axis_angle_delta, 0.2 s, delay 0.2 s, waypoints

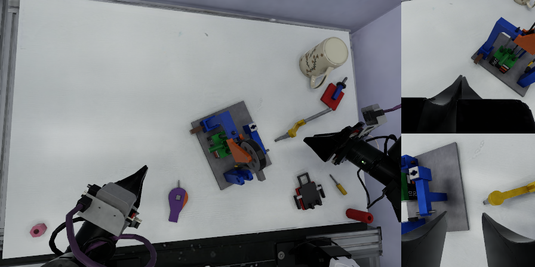R 350 -242 164, 65 42 -63, 22 -90 -37, 41. L 280 201 251, 84 -51 -20, -48 -86 17, 0. Camera 297 199 700, 12 -23 -97, -2 -97 23

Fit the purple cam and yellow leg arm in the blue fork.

right position: 3.1 -4.6 -2.6; rotation: 0.77 0.02 -0.64 3.9; gripper: 4.2
left position: 0.4 0.3 0.0; rotation: -0.28 0.66 0.69 1.4
